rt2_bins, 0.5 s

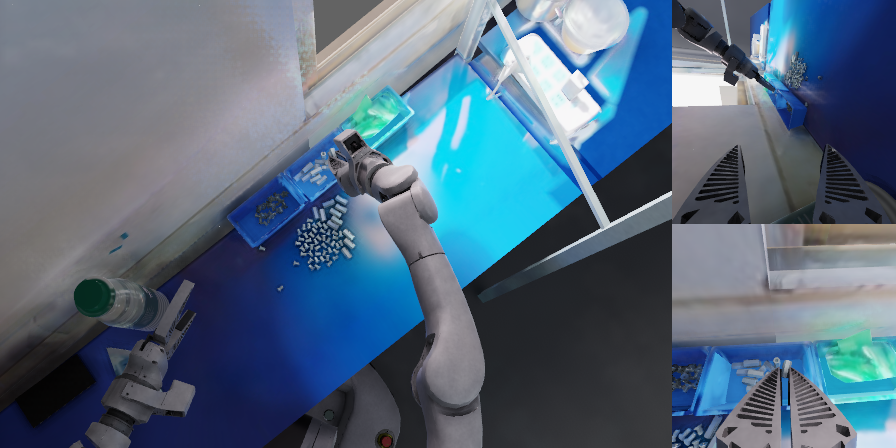R 684 113 48, 29 50 -82, 87 -50 0, 10. L 281 255 150, 93 0 -37, -37 2 -93, 119. Camera 271 -54 1393, 20 8 -98, 38 -93 0

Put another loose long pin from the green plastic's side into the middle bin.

0 112 117 172 129 128 93 202 128 128 128 128 128 128 2
